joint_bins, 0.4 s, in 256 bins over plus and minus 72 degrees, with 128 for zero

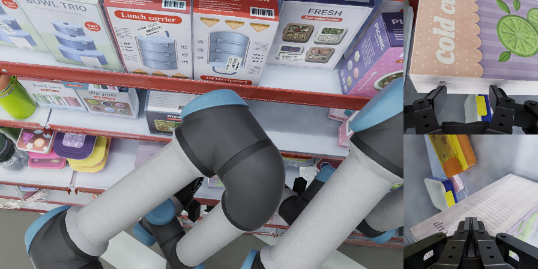R joints -211 -39 131 -31 43 -122, 426 -119 179, 66 46 -60, -67 -1 -74, 1. L joints -233 -24 142 -103 70 -103, 421 37 169, 82 -52 -23, -26 0 -96, 50. Camera 78 31 1291, 38 3 -93, 11 -99 2

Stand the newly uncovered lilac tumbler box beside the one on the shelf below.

128 129 128 125 128 129 1 128 128 128 128 128 128 149
